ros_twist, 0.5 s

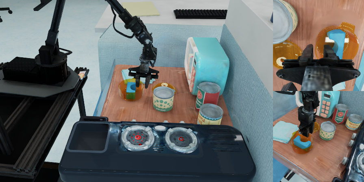R 289 46 49, -8 -1 -100, -99 -6 8, 22. Camera 359 -663 520, -10 81 -58, 99 13 0

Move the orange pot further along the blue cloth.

twist: {linear: {x: -0.005, y: 0.001, z: -0.027}, angular: {x: -0.01, y: 0.02, z: 0.03}}
gripper: {position: 0.000}
